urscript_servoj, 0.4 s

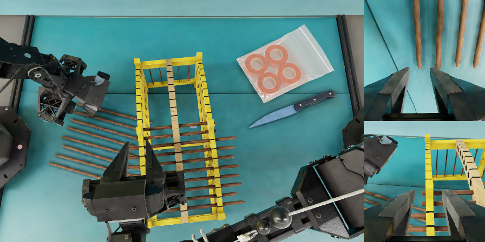R joints 24 53 -52 -70 106 97, -34 84 218, 94 9 -32, 9 -100 1, 27. L joints 31 -7 56 0 39 47, 119 267 35, 3 -3 -100, -96 28 -3, 20. Camera -135 6 694, 29 1 -96, 0 -100 -1
servoj([0.4230, 0.9308, -0.9002, -1.2207, 1.8549, 1.6857]) # right
rq_move(142) # right
servoj([0.5471, -0.1186, 0.9696, 0.0047, 0.6785, 0.8273]) # left
rq_move(170) # left

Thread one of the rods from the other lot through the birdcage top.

servoj([0.3989, 0.8941, -0.7664, -1.2026, 1.7912, 1.7686]) # right
rq_move(137) # right
servoj([0.5505, -0.0458, 0.9562, 0.0067, 0.6408, 0.8203]) # left
rq_move(175) # left
